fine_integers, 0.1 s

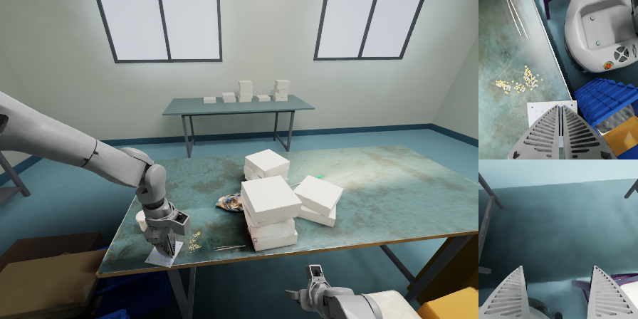R 438 -224 -193, 50 1 -87, 1 -100 0, 119. L 465 270 26, 0 0 -100, -96 27 0, 4. Base. Camera 44 27 655, 86 0 -50, -1 -100 0
43821,-22385,-19324,-30300,-96,-8078,11862,46492,27036,2564,18992,-25005,21,439,0,0,0

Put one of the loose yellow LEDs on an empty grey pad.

43834,-22386,-19337,-30303,-96,-8067,11926,47575,26337,3033,17553,-26085,77,363,-30,5,0
